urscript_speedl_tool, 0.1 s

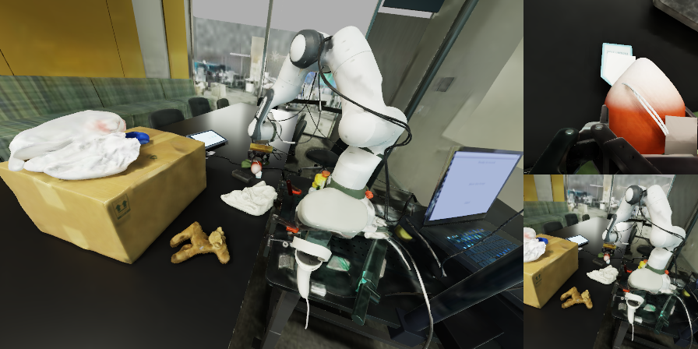R 48 518 960, 0 100 0, -100 0 7, 66. Camera 576, 8 52 85, 99 -15 0

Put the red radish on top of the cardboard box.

speedl(in_tool([0.003, 0.002, -0.030, 0.00, 0.00, 0.00]), a=5)
rq_move(185)
